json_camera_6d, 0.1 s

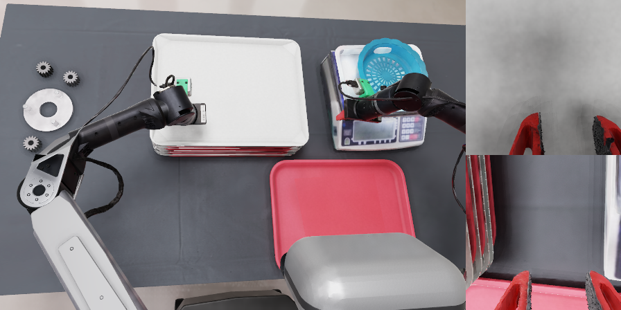R 315 -100 965, -34 15 93, 94 7 33, 24. L -123 -98 911, -2 -1 100, 100 -3 2, 24. Camera 1010, 13 -27 -95
{"right": {"position": [0.315, -0.100, 0.965], "rotation": [0.012, -0.987, 0.163, 0.940, 0.067, 0.335], "gripper": 0.024}, "left": {"position": [-0.123, -0.098, 0.911], "rotation": [-0.030, -0.999, -0.015, 0.999, -0.031, 0.020], "gripper": 0.024}}

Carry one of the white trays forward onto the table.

{"right": {"position": [0.304, -0.113, 0.962], "rotation": [0.008, -0.987, 0.162, 0.941, 0.062, 0.332], "gripper": 0.025}, "left": {"position": [-0.130, -0.109, 0.912], "rotation": [-0.026, -1.000, -0.014, 0.999, -0.026, 0.034], "gripper": 0.025}}
